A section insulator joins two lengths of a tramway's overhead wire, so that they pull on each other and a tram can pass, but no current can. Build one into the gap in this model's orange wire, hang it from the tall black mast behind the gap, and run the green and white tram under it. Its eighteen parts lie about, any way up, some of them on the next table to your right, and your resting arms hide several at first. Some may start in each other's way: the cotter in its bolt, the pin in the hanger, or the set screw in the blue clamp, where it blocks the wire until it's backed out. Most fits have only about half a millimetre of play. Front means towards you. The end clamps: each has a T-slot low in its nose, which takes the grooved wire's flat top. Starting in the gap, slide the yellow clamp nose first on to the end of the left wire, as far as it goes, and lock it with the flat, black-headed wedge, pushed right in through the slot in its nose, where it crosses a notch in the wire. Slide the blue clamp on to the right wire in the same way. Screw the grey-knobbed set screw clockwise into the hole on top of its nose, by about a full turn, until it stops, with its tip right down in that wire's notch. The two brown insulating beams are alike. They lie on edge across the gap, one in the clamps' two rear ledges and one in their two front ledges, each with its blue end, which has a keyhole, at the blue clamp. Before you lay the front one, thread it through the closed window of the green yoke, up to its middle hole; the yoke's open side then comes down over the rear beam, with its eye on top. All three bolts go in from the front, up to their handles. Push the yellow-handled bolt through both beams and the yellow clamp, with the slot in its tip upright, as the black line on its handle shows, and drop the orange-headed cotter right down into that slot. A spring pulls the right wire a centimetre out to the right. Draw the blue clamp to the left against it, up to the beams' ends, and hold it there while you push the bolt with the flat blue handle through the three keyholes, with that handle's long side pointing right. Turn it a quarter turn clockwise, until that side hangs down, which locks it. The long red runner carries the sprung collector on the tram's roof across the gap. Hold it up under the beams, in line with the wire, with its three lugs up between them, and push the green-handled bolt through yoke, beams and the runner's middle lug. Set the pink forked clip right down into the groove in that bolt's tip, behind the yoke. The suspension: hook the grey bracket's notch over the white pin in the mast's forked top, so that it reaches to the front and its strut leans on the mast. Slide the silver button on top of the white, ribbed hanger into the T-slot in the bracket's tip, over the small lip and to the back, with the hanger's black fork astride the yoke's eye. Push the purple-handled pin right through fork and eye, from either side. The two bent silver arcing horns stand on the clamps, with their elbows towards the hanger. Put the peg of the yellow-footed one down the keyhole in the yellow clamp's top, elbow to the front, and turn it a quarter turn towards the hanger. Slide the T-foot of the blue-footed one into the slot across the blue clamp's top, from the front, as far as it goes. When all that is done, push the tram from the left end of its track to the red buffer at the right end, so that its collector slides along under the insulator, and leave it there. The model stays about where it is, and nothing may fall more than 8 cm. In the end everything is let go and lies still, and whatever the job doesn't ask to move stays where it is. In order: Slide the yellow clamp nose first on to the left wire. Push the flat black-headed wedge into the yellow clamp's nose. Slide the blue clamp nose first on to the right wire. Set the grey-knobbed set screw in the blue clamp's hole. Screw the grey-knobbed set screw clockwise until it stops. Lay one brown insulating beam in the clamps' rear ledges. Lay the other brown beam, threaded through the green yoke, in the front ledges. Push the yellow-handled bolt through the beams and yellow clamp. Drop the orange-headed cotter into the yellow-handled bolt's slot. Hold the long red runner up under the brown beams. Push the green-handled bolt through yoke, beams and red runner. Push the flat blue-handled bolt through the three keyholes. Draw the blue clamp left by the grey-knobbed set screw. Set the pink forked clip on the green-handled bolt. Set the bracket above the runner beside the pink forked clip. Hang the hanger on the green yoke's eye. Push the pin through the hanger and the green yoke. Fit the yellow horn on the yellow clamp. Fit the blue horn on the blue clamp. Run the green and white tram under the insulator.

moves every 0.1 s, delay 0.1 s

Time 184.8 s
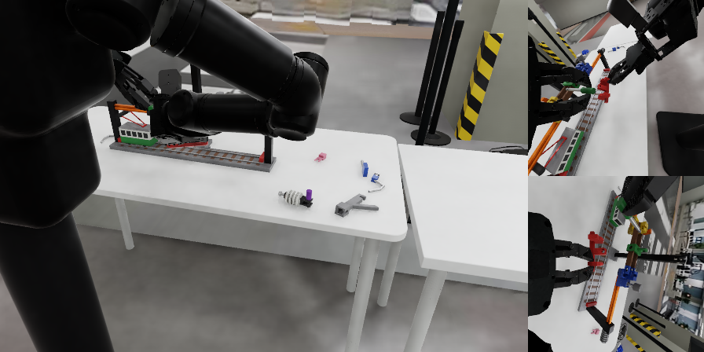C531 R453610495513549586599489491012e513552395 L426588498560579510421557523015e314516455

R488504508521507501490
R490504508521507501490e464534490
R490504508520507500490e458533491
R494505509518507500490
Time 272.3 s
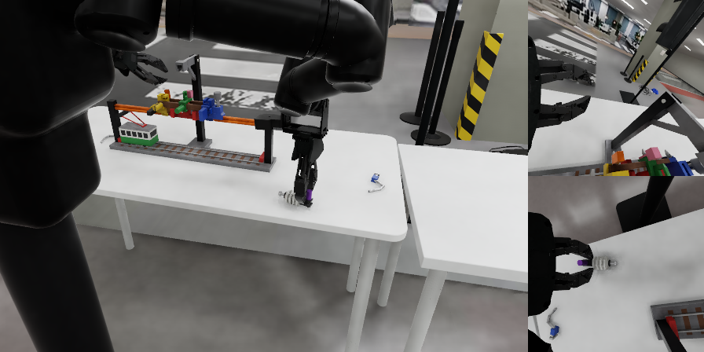C531 R529633450502600498548500588017e534523381 L417585571563550559502575434025e337533458

R500501500500500500483
R500501500500500500483
R500501499500500500483
R500493499
R500486500
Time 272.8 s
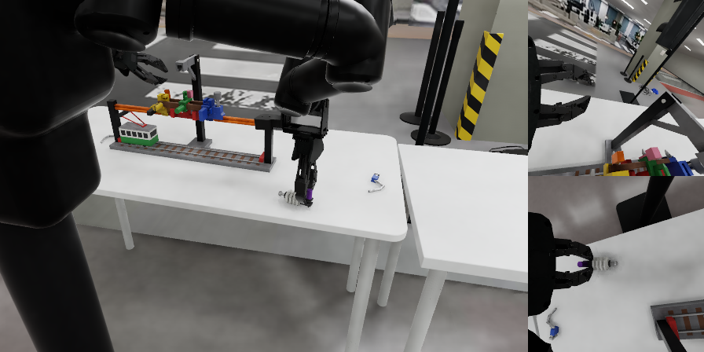C531 R529633450502600498548501588017e534523381 L417585571563550559502575434025e337533458

R501478501
R500475502
R500478503
R500483503
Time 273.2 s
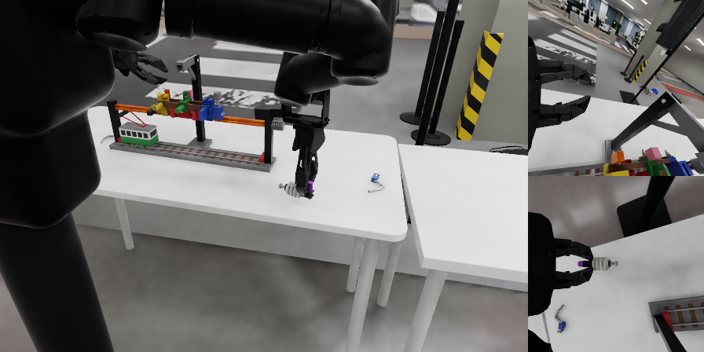C531 R529625450502600498548501588017e535520379 L417585571563550559502575434025e337533458

R501490502
R501496501
R500498501
R500498501
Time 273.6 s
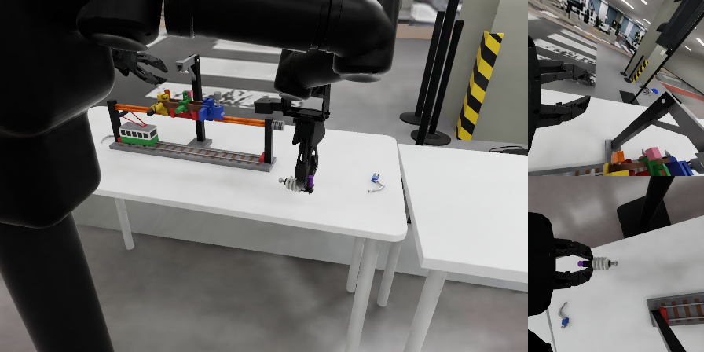C531 R529622450502600498548500588017e535519378 L417585571563550559502575434025e336533458

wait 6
R490497503501499504490 L494498491498500497528
R480494507501499508490 L488496482495500493528
R465489514502498513490 L480495465489500487521
R454485519504498517490 L479494451484500482510
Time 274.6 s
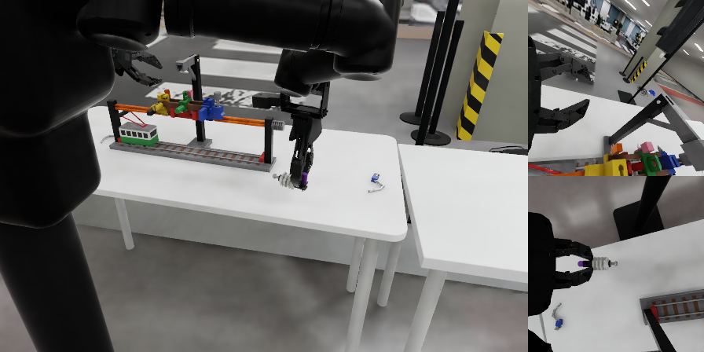C531 R521620452491600500546505589017e535519379 L413582564569548555511568428049e326534453

R444482523505499521490 L479494440481500477500
R440481525505500522490 L483494433479501474500
R437481525505500522490 L488499430478501473500
R437481525506501521490 L493501432478501472500
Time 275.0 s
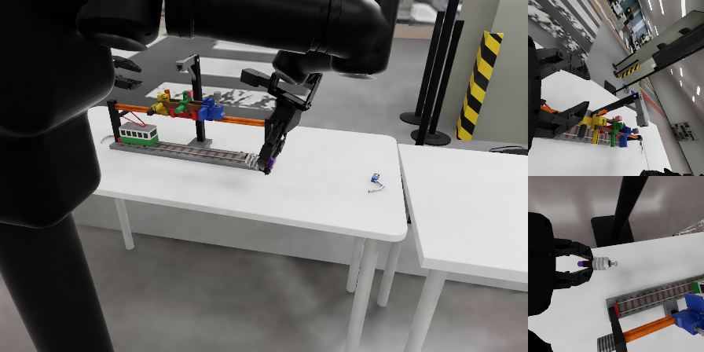C531 R495612462460591506543513590017e535520381 L404579539584534543531535412052e307538440

R437481524505503520490 L502506432477501472500
R437481523504504519490 L507510434477501473500
R437481524503505518490 L517512435477501473500
R437481524503507517490 L522515437476500473500
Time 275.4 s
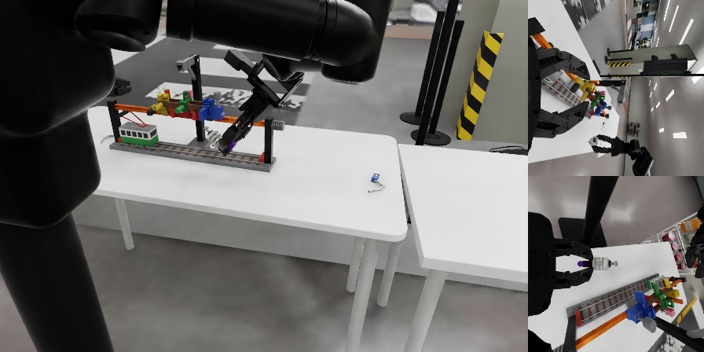C531 R469603472437576515544519588017e532524386 L407580513593509535536489407052e299544427

R439482523502508514490 L530518440477501473500
R441483520501507512490 L535521443478501474500
R449485517500506510490 L533520455482500480500
R458488513500506508490 L529518465485500484500
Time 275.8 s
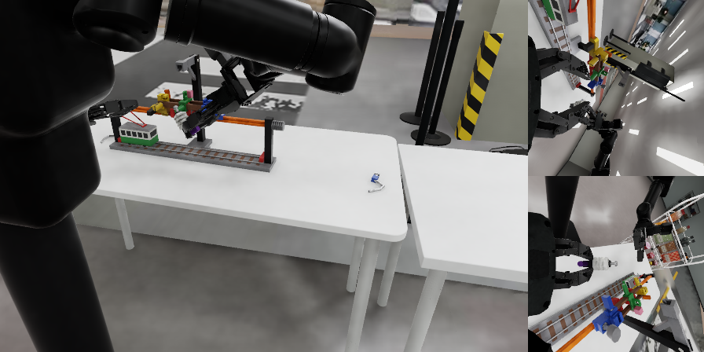C531 R446596481426563524549526583017e528529393 L420586491592485536524451416052e304556418

R471492510500504505490 L521512478490500489500
R478495506500502503490 L516511484493500493500
R489498503 L506506494497500497500
R496500500 L502504497
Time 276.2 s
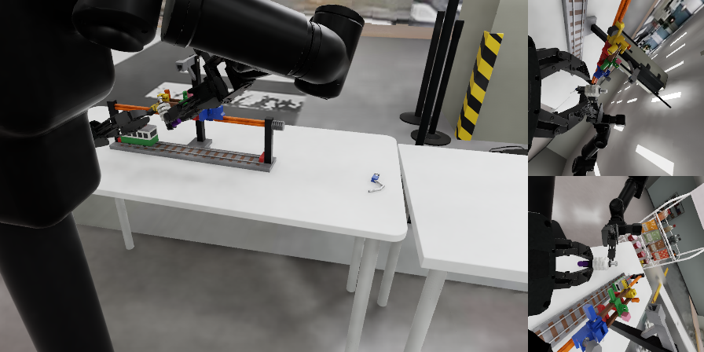C531 R437593485425560528552528581017e526532396 L427589485590478537517440422052e310563414

L500503500
hold
hold
hold
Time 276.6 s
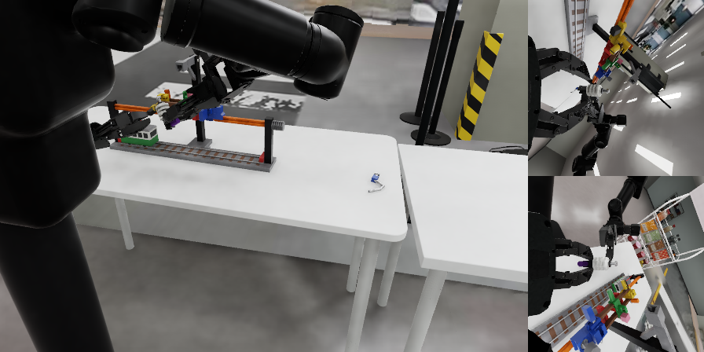C531 R437593484425559528552528581017e525532396 L427589485590478537518440422052e311563414

L506500502
L512498505
L514497506
L512497506
L508499504
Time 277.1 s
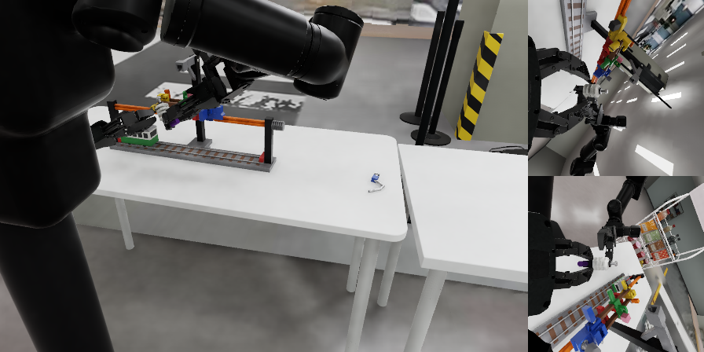C531 R437593484424559528552528581017e525532396 L431588487590478537518440422052e313564415

L507499503
L507500503
L507499503
L507499503
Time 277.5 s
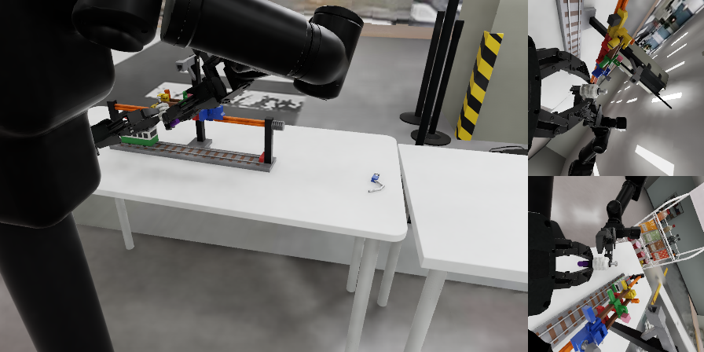C531 R437593484424559528552528581017e525532396 L434588488590478537518440422052e316565416

L507499503
L506499502
L502500501500499500460
L501500500500499500460
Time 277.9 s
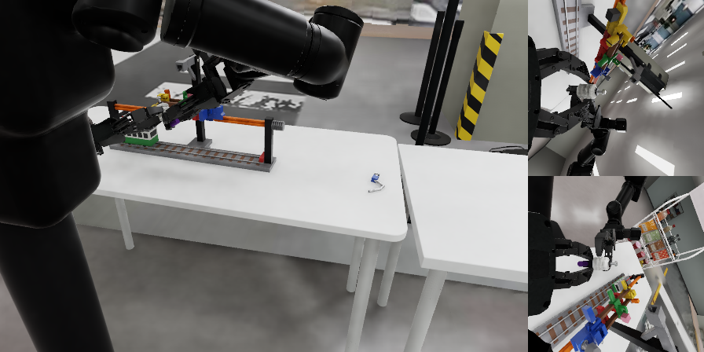C531 R437593484424559528552528581017e525532396 L436587489590478537518440422046e317565417

L500501499500500500460
L500501500500500500466
L500501500500500500466
L500501500500500500466
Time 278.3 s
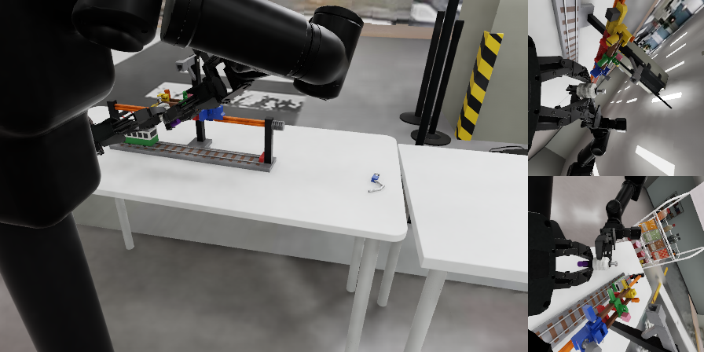C531 R437594485425560528552528581017e525532396 L436587489590478537518440422035e317566417

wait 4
R499499499500500500514
R499499499500500500513
R499499500500500500511
R501500501500501500505
R502500502
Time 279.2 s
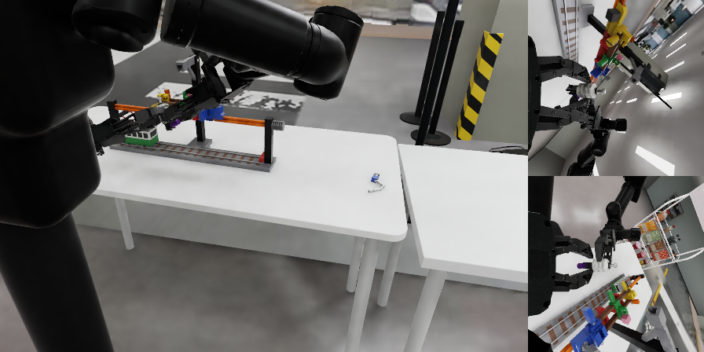C531 R436593484424559527552529581029e526532396 L436588489590478538518440422035e317566417

R502500502
R502500502
R502500502
R506497499500500499500
R511494498499499498500
R508495498
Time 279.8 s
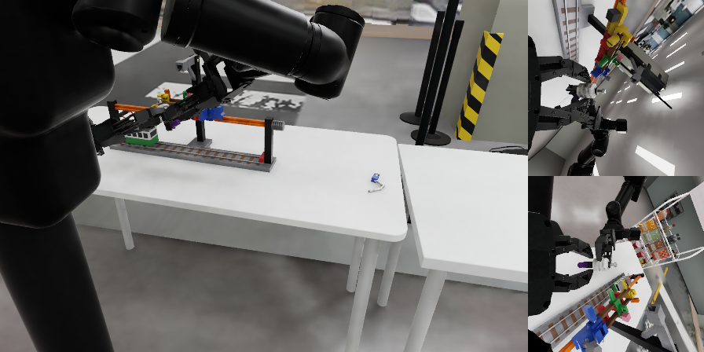C531 R438592484425560527552528581029e526531396 L436588489590478537518440422035e317565417

R506497498497498495500 L500499500501500502490
R508498495495497492500 L501498500503501504490
R504496498497498495500 L501497500503501503490
R503499497496498494500 L501497501503501504490
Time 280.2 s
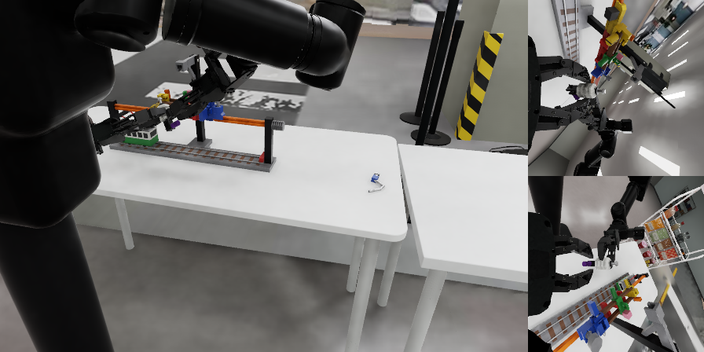C531 R441590484429566523552527581029e525527400 L436587489591480536519443420035e316564418

R504502494493496490500 L502498500503502506490
R503499497493495489500 L502496501504502506490
R504500499494496488500 L502495500505502506490
R502503499494496488500 L502496499504503507490
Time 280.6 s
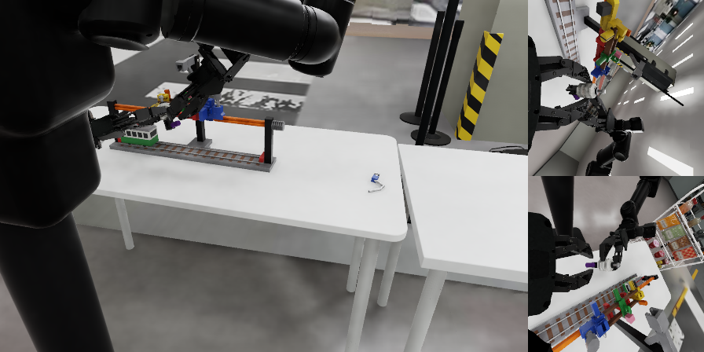C531 R443591482439578513552527581029e522524407 L437587489594487533522449417035e314562421

R500503499494496489500 L502496500504502507490
R500503500495497491500 L502495500505502506490
R501503501495498492500 L503496499504502506490
R501503500497499496500 L502497500504502505490
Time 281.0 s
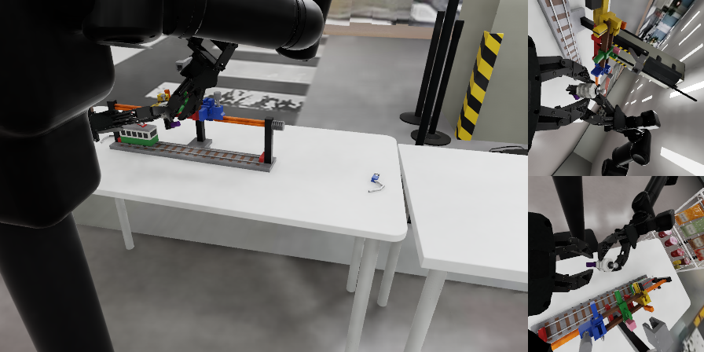C531 R442591482449586504552527581029e517520415 L438586489595494529524456414035e311559423

L502496500504502504490
R503502499 L501498500502501503490
R502502498 L500498501
R502502499
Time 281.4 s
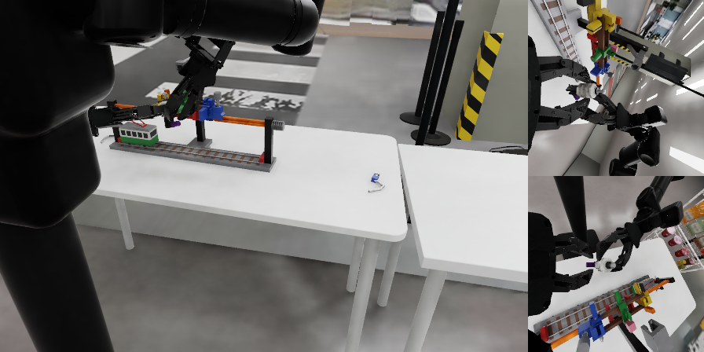C531 R442591482450586503551527581029e515519417 L438585489596497527524459412035e310557425

R502502499
hold
hold
hold
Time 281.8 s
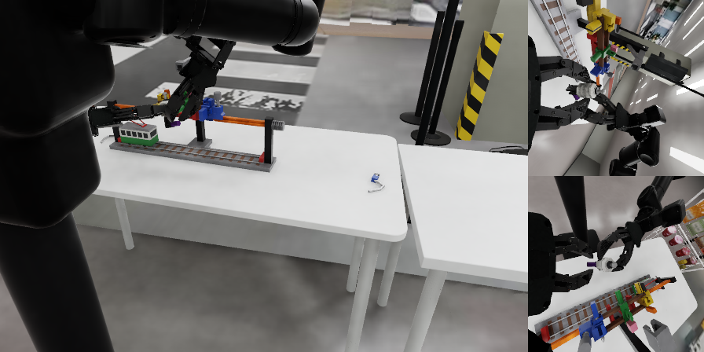C531 R443592482450587503552527581029e515519417 L438585489596497527524460412035e310557425

hold
R500502500
R499504500
R499506500
R499506500
R499504500500500500471
R499502500500500500471
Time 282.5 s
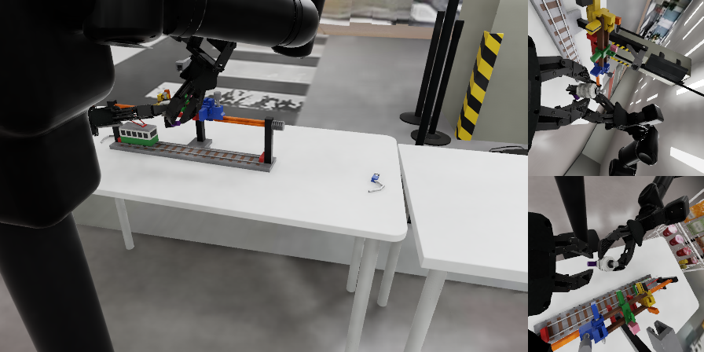C531 R443594481450587503552527581022e515520417 L438585489596497527524460412035e310557425

R499501501500500500479
R499501501500500500487
R499500500501500500487
R499500500501500500487
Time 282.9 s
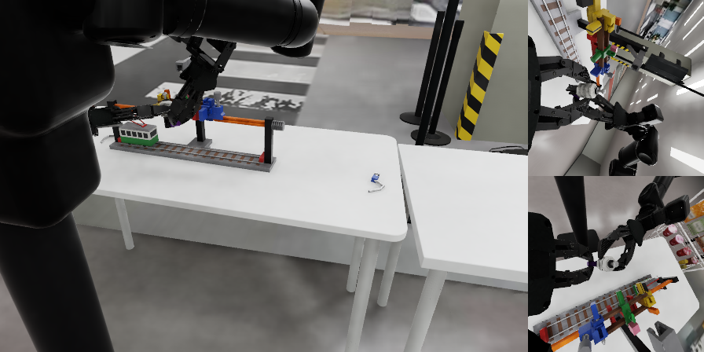C531 R442594482450587503552527581013e515520417 L438585489596497528524460412035e310557425

R504498498
R508496496
R511496494
R512495494
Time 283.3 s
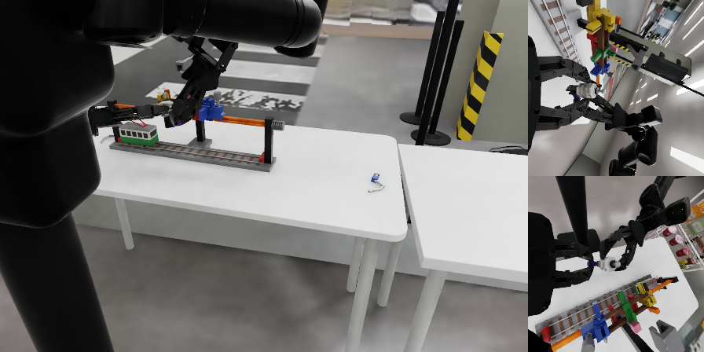C531 R445593480450586503552527581013e517520415 L438585489596497527524460412035e310557425

R511495494
R510496495
R508497496
R504497498e503493498
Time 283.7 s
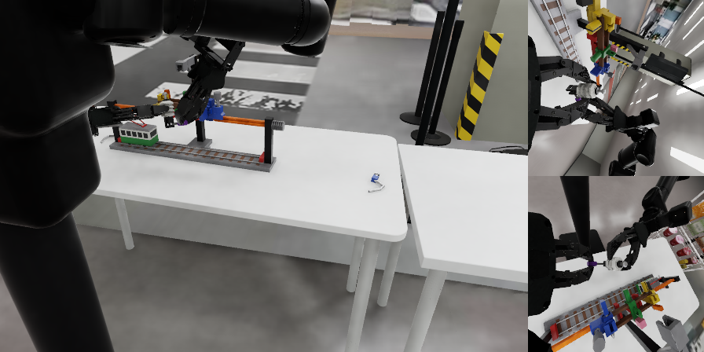C531 R449592478450587503552527581014e520518412 L438585489596497527524460412035e310557425

R504497498e503493499
R506497498
R507497497
R505497497
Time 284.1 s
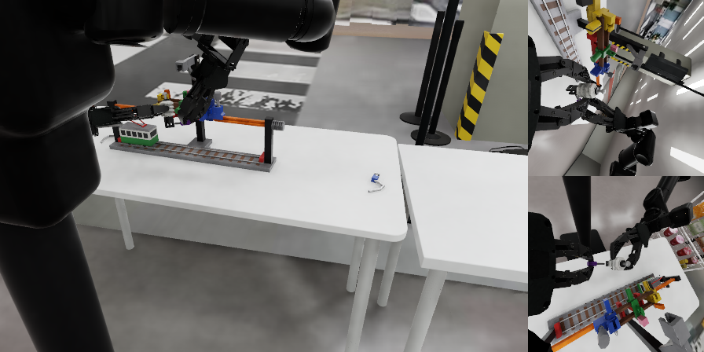C531 R451591477450587503552527581014e521516411 L438585489596497527524460412035e310557425

R503498499
hold
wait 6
L491496502501499501490
L482493504503498502490
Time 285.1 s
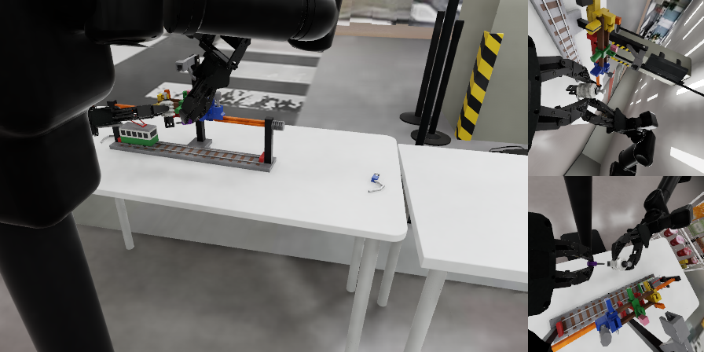C531 R451591477450587503552527581014e522516410 L437585489596497528524460412035e308555425

L471486512506495504490
L466481516509494505490
L475479528514492506490
L488481538516490507490
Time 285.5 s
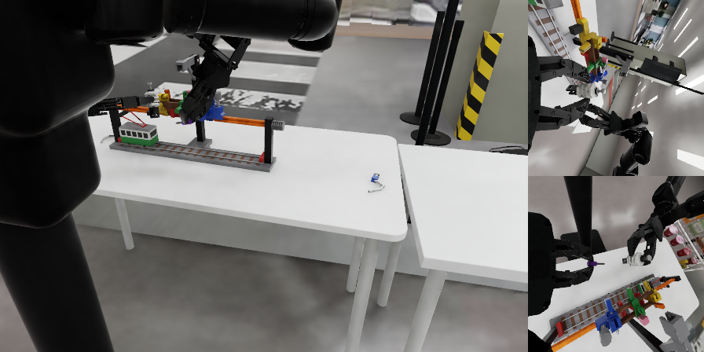C531 R451591477450587503552527581014e522516410 L426579496593500536535475410035e304551425

L511486541515491506490
L527492542514492505490
L533499532510494503490
L528504525507496503490
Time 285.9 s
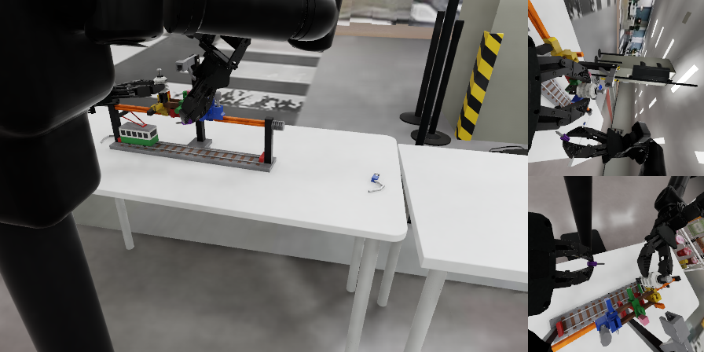C531 R451591477450587503552527581014e522516410 L434574512588498547547495412035e311553430

L521506516504498502490
L515505512502498501490
L506504506
L501502502
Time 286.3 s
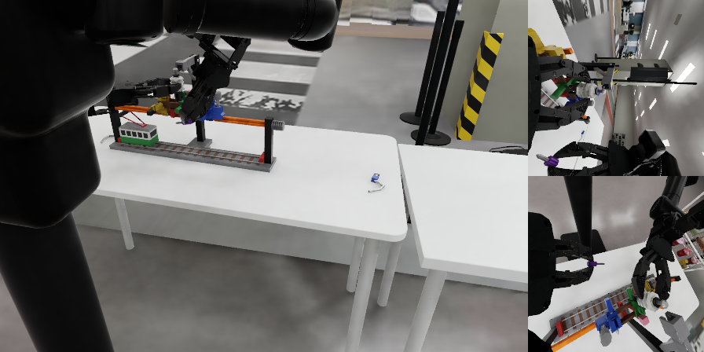C531 R451591477450587503552527581014e522516410 L441576516587497549549499413035e319556433

L499501502
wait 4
L500501503
L501501505
L502500506
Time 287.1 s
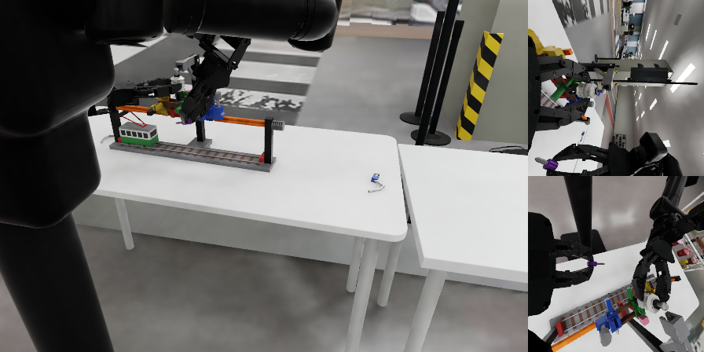C531 R451591477450587503552527581014e522516410 L441576518587497549549500413035e319556434

L503499506500500501490
L502499505
L502498504
L501499504
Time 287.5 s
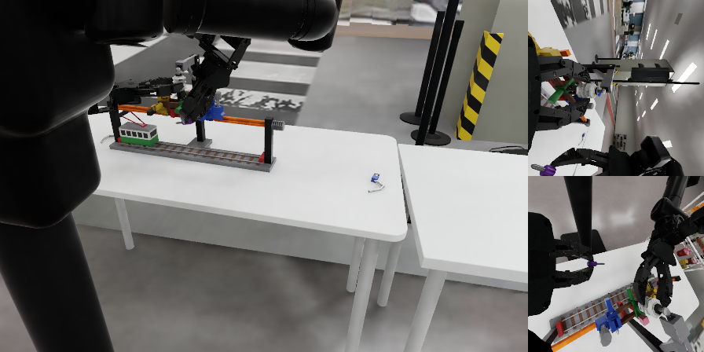C531 R451591477450587503552527581014e522516410 L442576519587498549549500413035e321556435

L501499504
L501499504
L501499505
L500499507
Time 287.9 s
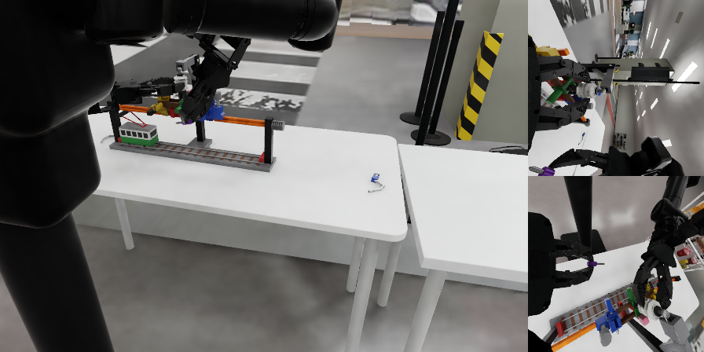C531 R451591477450587503552527581014e522516410 L443576520588498548548500412035e322556435

L499499508
L499499508
L498499507
L498499506
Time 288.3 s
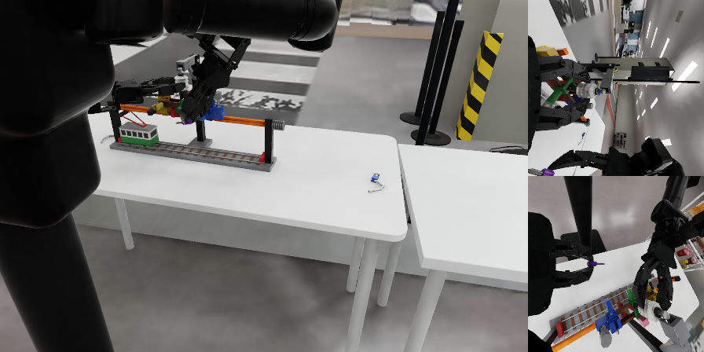C531 R451591477450587503552527581014e522516410 L443576520588498548548501412035e322556436

L498499506
L498499506
L498499506
L498499506
L498499506
L498499506
L498499506
L498499506
L498499506
L498499506
L497499505
L497499504
L497499503
L497499502
L497499502
L498499502
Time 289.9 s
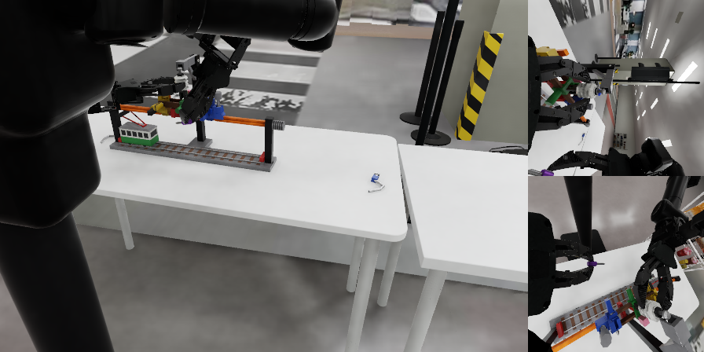C531 R451591477450587503552527581014e522516410 L443576521588498548548501412035e322556436

L499499502
L499499502
L499499502
L499499502
L499499502
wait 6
L499500499
L498500497
L498501496
L500501494
